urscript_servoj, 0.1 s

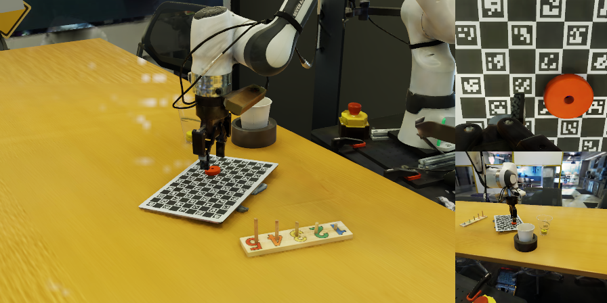R joints -4 30 7 -110 -7 140 55, 627 27 44, -1 0 -100, 75 66 0, 68. Camera 1057 1198 614, -34 -85 -40, -93 37 0
servoj([-0.0712, 0.5271, 0.1186, -1.9164, -0.1206, 2.4413, 0.9648])
rq_move(50)

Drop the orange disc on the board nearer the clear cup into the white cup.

servoj([-0.0726, 0.5563, 0.1159, -1.9189, -0.1264, 2.4744, 0.9671])
